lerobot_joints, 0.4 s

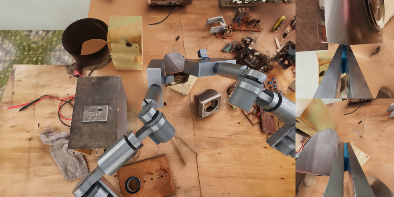R joints 152 -94 38 75 18 -81 -120, 569 -140 194, 69 18 -70, 0 -97 -25, 0. L joints -127 -107 151 -73 9 62 35, 568 -25 181, 71 -38 -59, -61 8 -79, 0. Torso joints 78. Base. Camera 211 123 803, 38 -10 -92, -26 -97 -1
{"right_j1.pos": 151.8, "right_j2.pos": -94.0, "right_j3.pos": 38.4, "right_j4.pos": 75.1, "right_j5.pos": 17.7, "right_j6.pos": -81.2, "right_j7.pos": -120.0, "right_grip.pos": 0, "left_j1.pos": -126.6, "left_j2.pos": -106.9, "left_j3.pos": 150.9, "left_j4.pos": -73.1, "left_j5.pos": 9.2, "left_j6.pos": 62.1, "left_j7.pos": 35.4, "left_grip.pos": 0, "t1.pos": 77.9, "forward.pos": 0.0, "left.pos": 0.0, "turn_left.pos": 0.0}

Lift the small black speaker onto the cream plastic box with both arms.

{"right_j1.pos": 149.7, "right_j2.pos": -95.1, "right_j3.pos": 39.9, "right_j4.pos": 77.4, "right_j5.pos": 12.0, "right_j6.pos": -86.1, "right_j7.pos": -116.1, "right_grip.pos": 0, "left_j1.pos": -129.7, "left_j2.pos": -107.0, "left_j3.pos": 150.2, "left_j4.pos": -68.7, "left_j5.pos": 1.5, "left_j6.pos": 56.0, "left_j7.pos": 42.1, "left_grip.pos": 0, "t1.pos": 77.9, "forward.pos": 0.0, "left.pos": 0.0, "turn_left.pos": 0.0}
